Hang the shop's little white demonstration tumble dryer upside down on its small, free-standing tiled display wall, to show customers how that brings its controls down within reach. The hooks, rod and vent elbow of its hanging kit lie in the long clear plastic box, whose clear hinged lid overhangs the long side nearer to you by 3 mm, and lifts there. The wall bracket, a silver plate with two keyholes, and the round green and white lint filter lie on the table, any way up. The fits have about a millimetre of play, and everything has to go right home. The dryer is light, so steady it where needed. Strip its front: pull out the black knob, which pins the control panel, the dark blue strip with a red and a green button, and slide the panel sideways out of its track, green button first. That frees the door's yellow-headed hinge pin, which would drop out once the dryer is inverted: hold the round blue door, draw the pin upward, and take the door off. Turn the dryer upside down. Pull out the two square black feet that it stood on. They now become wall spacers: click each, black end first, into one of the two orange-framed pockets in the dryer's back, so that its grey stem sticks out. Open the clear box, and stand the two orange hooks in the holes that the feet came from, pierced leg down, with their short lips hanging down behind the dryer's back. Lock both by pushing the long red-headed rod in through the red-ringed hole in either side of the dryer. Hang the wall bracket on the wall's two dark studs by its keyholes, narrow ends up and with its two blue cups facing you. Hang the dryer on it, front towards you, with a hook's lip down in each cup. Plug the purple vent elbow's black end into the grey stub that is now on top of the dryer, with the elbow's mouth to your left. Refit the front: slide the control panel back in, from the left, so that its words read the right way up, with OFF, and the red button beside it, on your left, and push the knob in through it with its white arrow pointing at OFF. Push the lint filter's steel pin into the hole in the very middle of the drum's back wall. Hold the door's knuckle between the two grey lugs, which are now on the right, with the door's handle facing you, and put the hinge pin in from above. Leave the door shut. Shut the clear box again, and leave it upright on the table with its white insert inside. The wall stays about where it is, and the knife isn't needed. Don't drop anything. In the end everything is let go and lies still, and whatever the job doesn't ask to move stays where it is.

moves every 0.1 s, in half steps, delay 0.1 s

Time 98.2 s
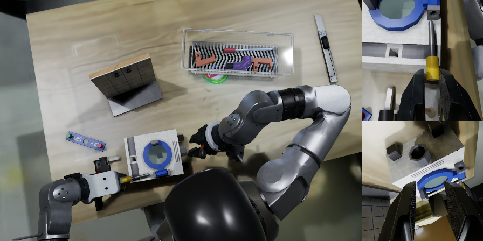C580 R499710269444581484477466409027e566668285 L462718250568571517522503402012e435675197

R492490510470540501500
R491490512468538501500e513510488
R492490510468538501500e513512488
R491490512467538503500
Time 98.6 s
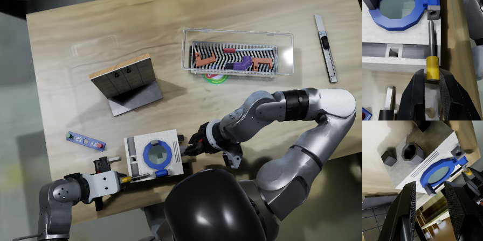C580 R498709269440578481459449424027e568668283 L462718250568571517522503402012e435675197

R491488512470538501500
R493490512468538501500
R494490511466536500500
R494492511464536499500
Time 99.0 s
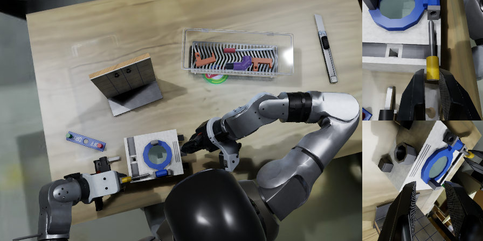C580 R497708269435573479445436446027e571669281 L462718250568571517522503402012e435675197

R494492511464536499500
R494494511465536497500
R494496511465534497500
R495496509465534497500
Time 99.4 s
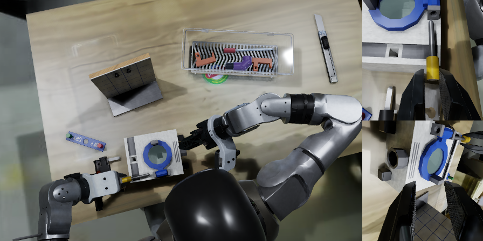C580 R496707270431569476437427472027e572669280 L462718250568571517522503402012e435675197

R495498509463534497500
R495498509463534497500e507512492
R494498504463534497500e505514491
R493496506463532497500
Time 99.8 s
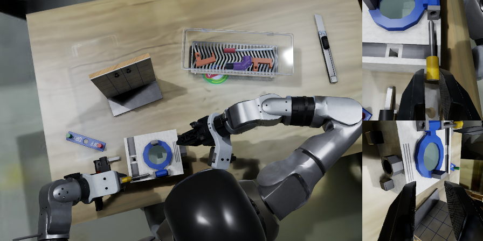C580 R495707271427564476433425502027e573670279 L462718250568571517522503402012e435675197

R493494508465532496500
R493496506463532495500
R493498506463532495500
R492498505463530497500
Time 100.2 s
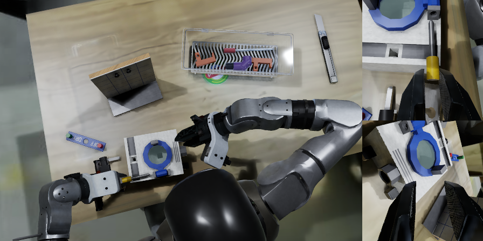C580 R493707271424561476435431531027e574672278 L462718250568571517522503402012e435675197

R492500505463530497500
R492500504461530496500
R492500504462532494500
R492500504462532494500
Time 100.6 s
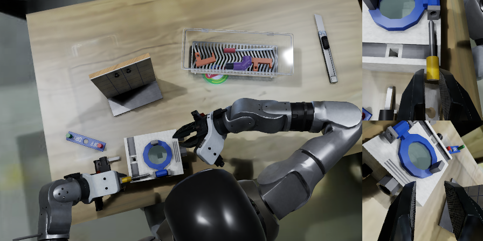C580 R492707272421557477442442557027e574674277 L462718250568571517522503402012e435675197

R492502504462530494500
R492504504462530494500
R490504503463530495500
R490504503463528495500
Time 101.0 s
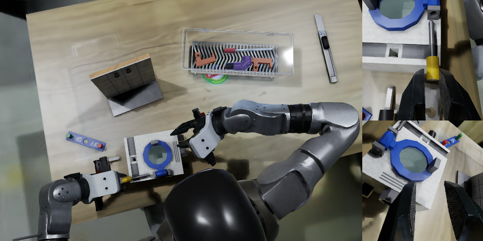C580 R490708273418554480454458578027e573676277 L462718250568571517522503402012e435675197

R491504501462528494500
R490506503463528495500
R490506503465526496500e493526497
R493504502474518497500
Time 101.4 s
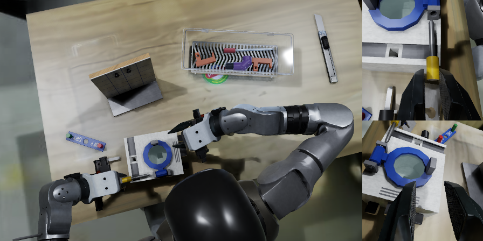C580 R488709273416551483468478592027e572679278 L462718250568571517522503402012e435675197

R494504504476518495500
R493504506474520495500
R492504504475518497500
R497500503485510499500
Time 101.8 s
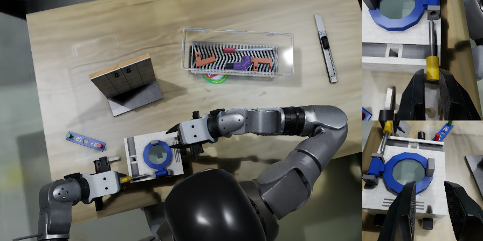C580 R486710273415550485479494598027e570683277 L462718250568571517522503402012e435675197

R499498502494504498500
hold
hold
R500496500
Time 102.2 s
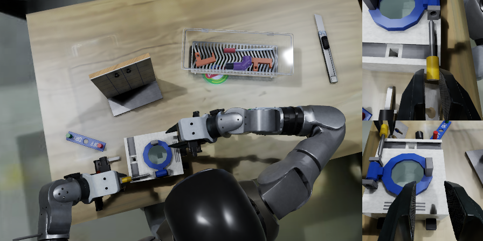C580 R486710273415551486483499598027e570684277 L462718250568571517522503402012e435675197

R500496500
R500496500
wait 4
R484506496499496502500
R472512494497494501500
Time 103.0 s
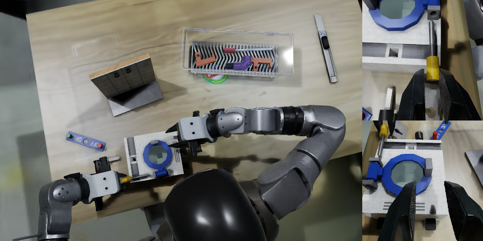C580 R486710273415550485482499598027e569684278 L462718250568571517522503402012e435675197

R468520494
R477524500500498496500
R487518500
R491514501
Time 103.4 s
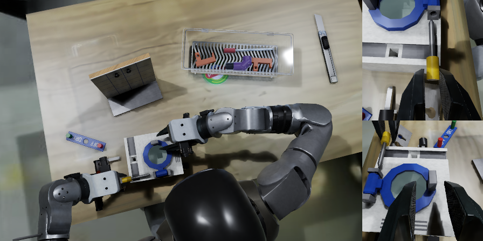C580 R481711272415549481479501598027e564688279 L462718250568571517522503402012e435675197

R489512500
R487510500
R489512500
R489512500
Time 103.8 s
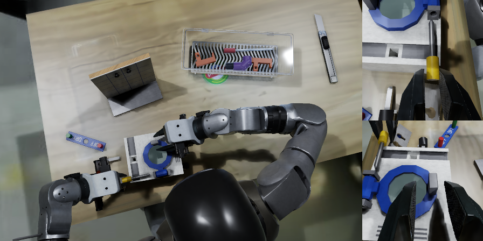C580 R479713272415549481479501598027e562689280 L462718250568571517522503402012e435675197

R487510500
R487508500
R494506500
R497506501
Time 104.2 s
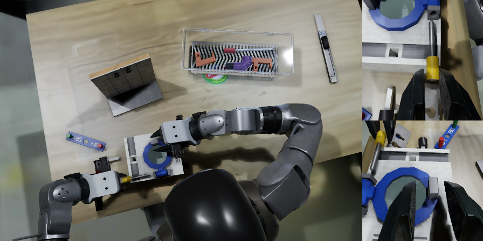C580 R477714271415550481479501598027e560691280 L462718250568571517522503402012e435675197

hold
hold
hold
hold
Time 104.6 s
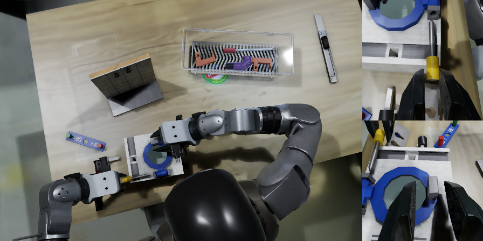C580 R477715271415550481479501598027e560691280 L462718250568571517522503402012e435675197

R500500500500500500473
R500500500500500500473
R500500500500500500486
R500500500500500500492
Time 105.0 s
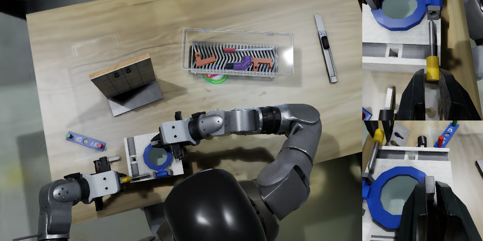C580 R477715271415550482479501598009e560691280 L462718250568571517522503402012e435675197

R500500500500500500492
R500500500500500500492
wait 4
R500486500
R500472500
R501460498
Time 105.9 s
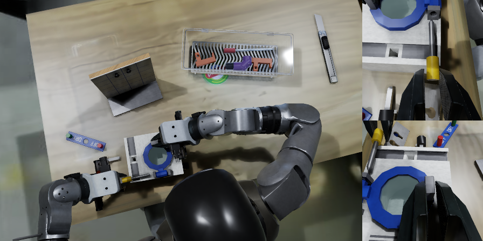C580 R477714272416551482479500598009e560691281 L462718250568571517522503402012e435675197

R500456496
R501470496
R501486496
R503496499
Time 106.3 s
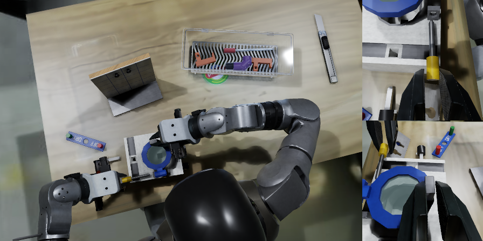C580 R476708272415550482479500598009e559688283 L462718250568571517522503402012e435675197

hold
R501496498
R501496498
hold
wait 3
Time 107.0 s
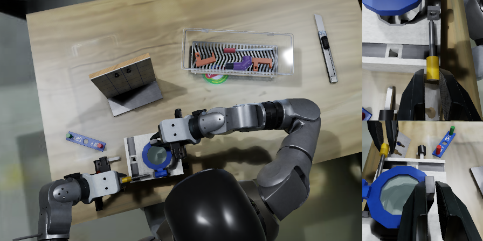C580 R477708272416550482479500598009e559688283 L462718250568571517522503402012e435675197

hold
hold
hold
R511484500502488501492
R524470498503476503492
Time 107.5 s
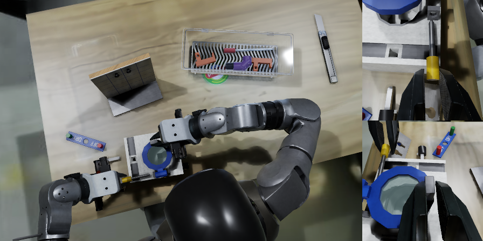C580 R477708272416550481478500598009e560688283 L462718250568571517522503402012e435675197

R536470496502466505492
R538478495503460510492
R539490498504460508492
R543498499506458507492
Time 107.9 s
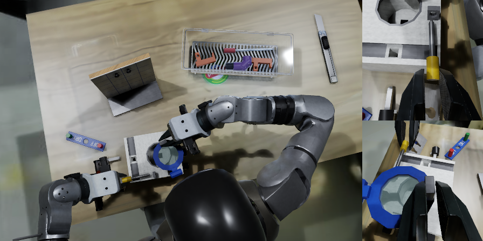C580 R483704270420549464459500591009e564682283 L462718250568571517522503402012e435675197

R546502498505458504492
R550510497506458502492
R555520497504458500492
R557528496504458500492
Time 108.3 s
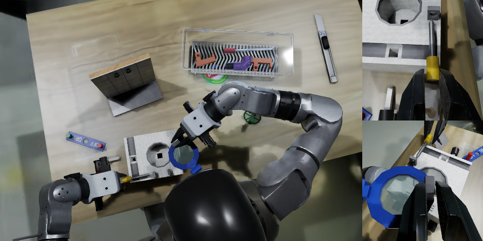C580 R491703269430547446437496578009e567680281 L462718250568571517522503402012e435675197

R562542495503462497492
R566554495502464494492
R553548496500472494492
R546554498500482496492
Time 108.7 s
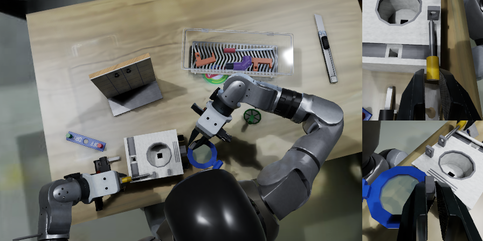C580 R501710268445549432421496561009e568682280 L462718250568571517522503402012e435675197

R542560496499490497492
R540562496497492497492
R532550499499494497492
R524544498
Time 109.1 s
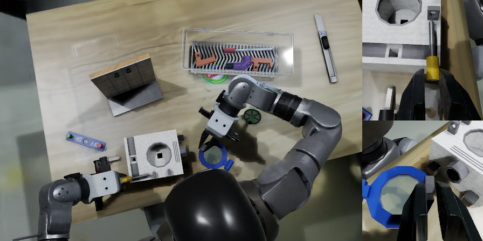C580 R508719268450549428417498556009e568686278 L462718250568571517522503402012e435675197

R518540498
R512536496e494502504
R511528498500498496492e495496507
R510524497
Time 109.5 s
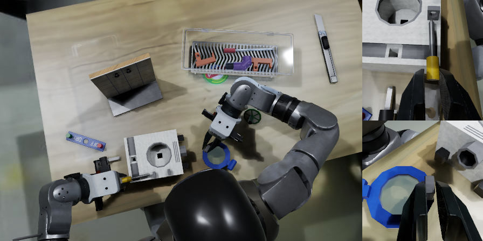C580 R510725268452550428416498554009e568688277 L462718250568571517522503402012e435675197

R504518495
R501516496
R505518498
R505518498
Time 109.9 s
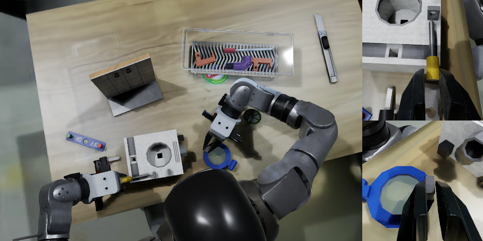C580 R510727268452550427416499554009e567688277 L462718250568571517522503402012e435675197

R505518498e493498506
R506514496e495496507
R506510496
R504504495
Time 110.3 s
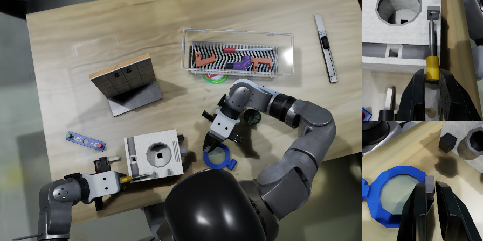C580 R511729268453550427416499554009e566688278 L462718250568571517522503402012e435675197

R503504497
R503504497
R503504497
R503504497
R503504497
R503504499
R503504499
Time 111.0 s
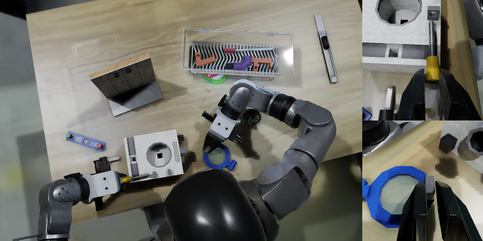C580 R511729267453550427416499554009e566688278 L462718250568571517522503402012e435675197

R504504500
R503502499
R503502499
R503504499498500499514
R503502499498500499514
R503502499498500499511
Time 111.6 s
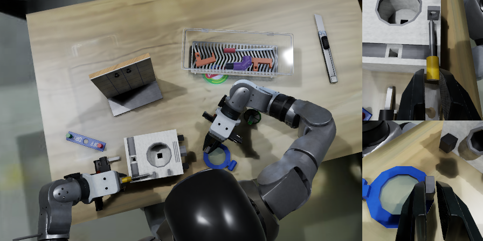C580 R511730267452549427416499554015e566688278 L462718250568571517522503402012e435675197

hold
hold
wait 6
R502496505 L503490503501502498490
R505492508 L504478506
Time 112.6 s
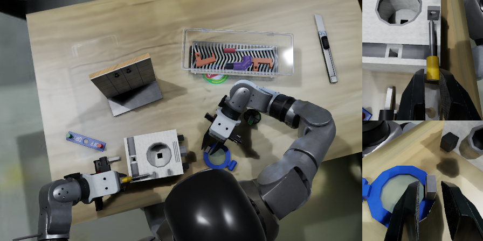C580 R511730267453549427416500554021e566688278 L462717250568571517522503402012e435675198

R506488513 L507468509
R507486515 L510464508501500496490
R507486515 L512464509
R506488513 L510470508
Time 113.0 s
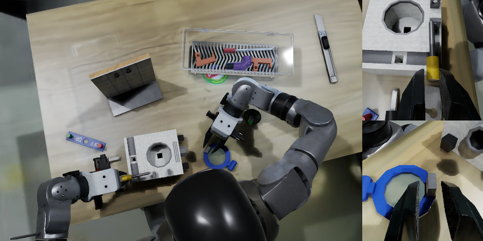C580 R512728269453548426416500554021e567687278 L463713251569571517521503402012e434674198

R506488513e502478511 L514480514502502494490
R505488515e500476513 L520490520503502493490
R508488514 L526498522502502490490e494514521
R507490509 L527502519499502491490e495512524
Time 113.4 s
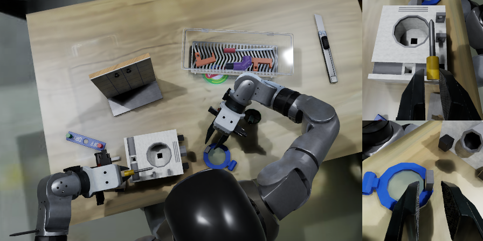C580 R513726271453549427416500554021e567684280 L466709255571569518520505402012e434674200

R508488514 L529502519499502491490
R507488515 L530502522500502489490
R507486515 L528502521499502491490
R506486517 L523502519500502494490
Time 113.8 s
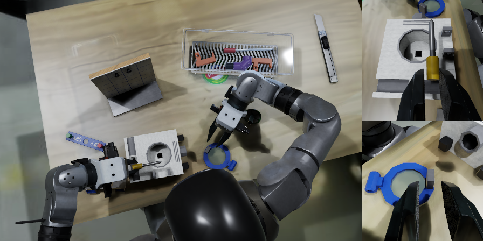C580 R514725272453548426416501554021e567683280 L471709258575564517518504402012e433677204

R507486515506502502500e504476508 L520504520
R509486516509504505500e506474507 L524504522501502496490
R512488513507504505500 L526504522
R509488510506504507500 L526504521501502496490
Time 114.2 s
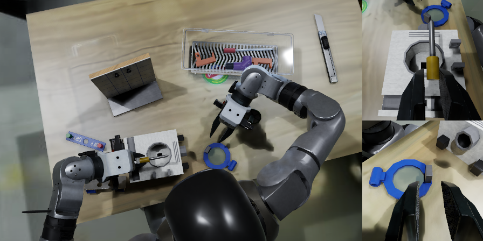C580 R516722274451550428416498555021e568680281 L475709262577561516518504402012e433680209

R508488512507504505500 L526504522501502496490
R512488513509506505500 L526504522
R508486514508506507500 L525502524501502498490
R508488514508504507500 L521504523501502498490
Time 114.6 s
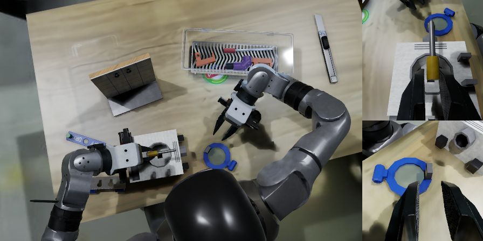C580 R518721276448551431418494557021e570678280 L479709266579559515516504401012e434683213

R506488513508504507500 L521504523
R510492512509504505500 L521506523500502500490
R511492515511506506500 L525506524
R510492514511506506500e507480498 L525506524500502500490
